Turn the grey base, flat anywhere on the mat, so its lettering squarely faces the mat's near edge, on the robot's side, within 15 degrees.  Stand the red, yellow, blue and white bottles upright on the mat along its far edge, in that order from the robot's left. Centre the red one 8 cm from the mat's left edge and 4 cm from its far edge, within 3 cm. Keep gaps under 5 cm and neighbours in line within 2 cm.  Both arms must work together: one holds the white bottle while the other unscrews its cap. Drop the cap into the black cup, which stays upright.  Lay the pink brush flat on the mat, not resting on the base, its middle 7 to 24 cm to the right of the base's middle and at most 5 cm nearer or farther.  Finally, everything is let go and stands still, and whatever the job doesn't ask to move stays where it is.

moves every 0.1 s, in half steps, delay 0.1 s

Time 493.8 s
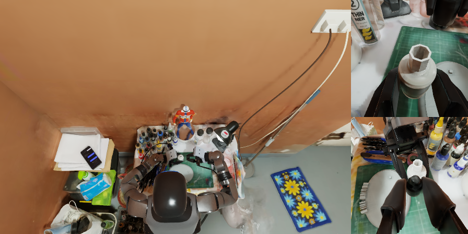C560 R520768336414547520525503597019e568748282 L518782340588541525527500404034e449751299

R614502503498578489490 L598518523499464502490
R629514496493578485490 L588526524500470507490
R637520492491578484490 L583524520501474506490
R638526486490576483490 L562530516500480507490e583502492
R638530483490574483490 L548534511501484506490
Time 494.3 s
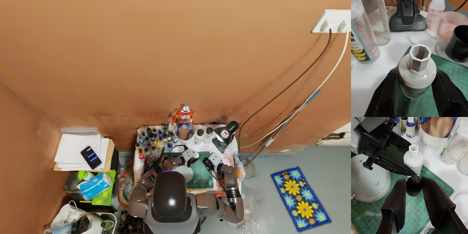C560 R547773334443557559574504567019e570747264 L539784344580541542548498412034e467754300

R618540484491562484490 L522536510504490505490
R602552485490552486490 L508544503504496505490
R567556488493532488490 L501530498
R538556490494518491490 L505520493
R516538491496506495490 L506510492
